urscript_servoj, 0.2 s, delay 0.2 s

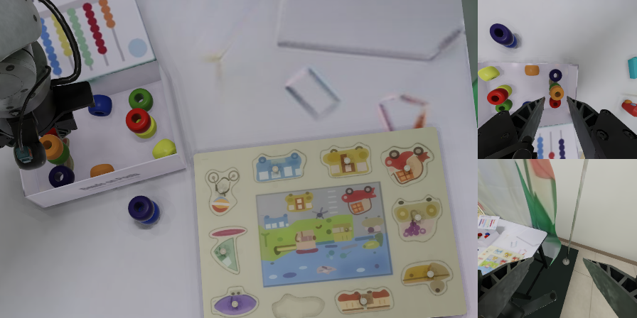R joints 11 34 -11 -120 66 33 31, 354 -396 328, 75 31 -58, 38 -92 0, 78. L joints -24 -60 79 -87 6 -27 -28, 406 343 81, -4 15 -99, -30 94 15, 36. Camera 154 6 858, 27 13 -95, 4 -99 -12
servoj([0.1903, 0.5874, -0.1984, -2.0918, 1.1589, 0.5684, 0.5449]) # right
rq_move(0) # right
servoj([-0.4188, -1.0490, 1.3758, -1.5122, 0.1064, -0.4773, -0.4895]) # left
rq_move(138) # left

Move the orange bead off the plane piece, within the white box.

servoj([-0.4176, -1.0401, 1.3840, -1.5032, 0.1394, -0.4970, -0.4686]) # left
rq_move(135) # left
